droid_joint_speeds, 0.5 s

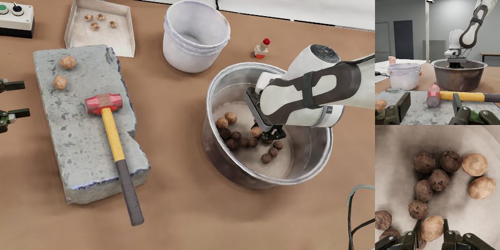R joints 26 13 -19 -146 11 157 -108, 449 -481 31, 0 1 -100, 96 28 0, 34. L joints -95 42 67 -152 -144 74 145, 420 140 195, 24 -97 0, -97 -24 0, 66. Camera -18 11 847, 49 -28 -83, -12 -96 25

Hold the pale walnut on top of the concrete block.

[-0.06, -0.13, 0.04, 0.27, 0.13, -0.65, 0.14, 1.00, 0.00, 0.00, 0.00, 0.00, 0.00, 0.00, 0.00, 0.25]
